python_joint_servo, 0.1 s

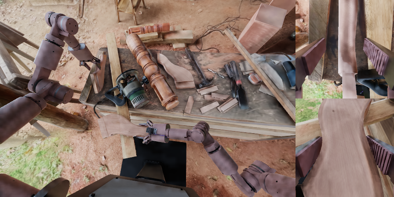R joints -85 99 63 -95 42 61 -54, 228 93 28, 4 81 -58, 100 -5 0, 64. L joints -148 -83 97 -56 -18 108 -29, 570 427 126, 6 1 -100, 18 -98 0, 61. Camera 143 -14 740, 38 11 -92, 13 -99 -7
right.servo_j([-1.477, 1.730, 1.093, -1.659, 0.741, 1.060, -0.937])
right.gripper.move(0.064)
left.servo_j([-2.592, -1.444, 1.693, -0.970, -0.310, 1.877, -0.500])
left.gripper.move(0.061)

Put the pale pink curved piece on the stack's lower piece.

right.servo_j([-1.469, 1.731, 1.096, -1.693, 0.729, 1.093, -0.906])
right.gripper.move(0.023)
left.servo_j([-2.627, -1.406, 1.697, -1.053, -0.358, 1.993, -0.531])
left.gripper.move(0.062)
